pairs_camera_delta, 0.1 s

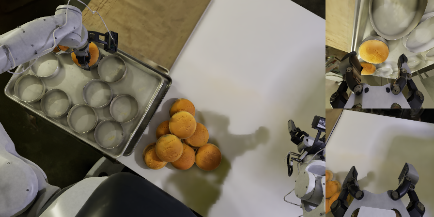R 477 57 979, 23 -68 70, 96 29 -3, 119. L -273 -197 1095, 0 16 99, -1 99 -16, 100. Camera 1155, 0 -15 -99

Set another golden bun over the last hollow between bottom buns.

R: grip=+1 | L: position x=-8 y=-8 z=-1 rotation rx=+0.2 ry=+0.2 rz=-0.3 grip=-1
